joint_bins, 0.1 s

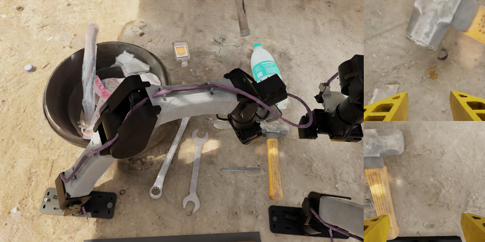R joints -3 70 57 -73 -1 -4, 197 -320 131, 7 1 -100, 0 -100 -1, 68. L joints -63 130 111 -54 0 0, 234 -142 63, 14 -25 -96, -89 -46 -1, 39. Camera -113 12 734, 48 4 -88, 8 -100 -1

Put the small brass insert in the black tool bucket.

128 128 128 128 128 128 184 127 133 126 136 128 127 106
